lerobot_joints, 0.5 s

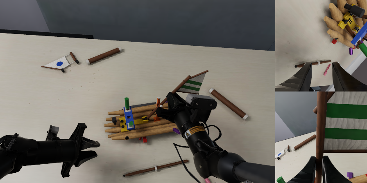R joints 43 94 -25 17 -52 24, 344 -101 185, 91 37 -19, 24 -84 -49, 8. L joints -16 65 -17 -80 42 -4, 188 124 102, 34 -69 -64, 68 -29 67, 26. Camera -8 -31 734, 55 6 -83, 10 -99 0
{"right_j1.pos": 43.0, "right_j2.pos": 93.6, "right_j3.pos": -24.5, "right_j4.pos": 17.0, "right_j5.pos": -52.0, "right_j6.pos": 23.8, "right_grip.pos": 8, "left_j1.pos": -15.9, "left_j2.pos": 64.7, "left_j3.pos": -17.3, "left_j4.pos": -80.4, "left_j5.pos": 41.9, "left_j6.pos": -3.7, "left_grip.pos": 27}

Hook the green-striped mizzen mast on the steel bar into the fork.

{"right_j1.pos": 43.2, "right_j2.pos": 93.6, "right_j3.pos": -24.4, "right_j4.pos": 17.2, "right_j5.pos": -52.1, "right_j6.pos": 23.9, "right_grip.pos": 24, "left_j1.pos": -15.9, "left_j2.pos": 64.7, "left_j3.pos": -17.3, "left_j4.pos": -80.4, "left_j5.pos": 41.9, "left_j6.pos": -3.7, "left_grip.pos": 28}
